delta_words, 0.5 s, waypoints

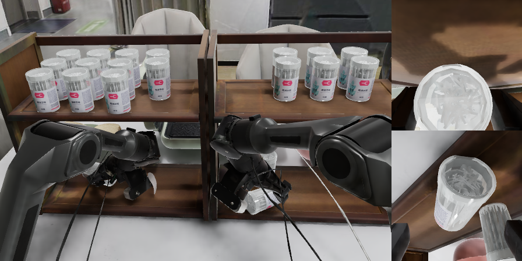R 132 517 638, 38 83 40, -64 -7 77, 83. L -255 561 760, -61 64 47, -64 -5 -77, 54. Camera 604, -2 50 86, 100 3 0

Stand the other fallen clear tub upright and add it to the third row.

R right 10 down 41 away 14 tipaway 0 open 1 L right 4 up 22 near 12 tipaway 14 ccw 9 tipright 6 close 13
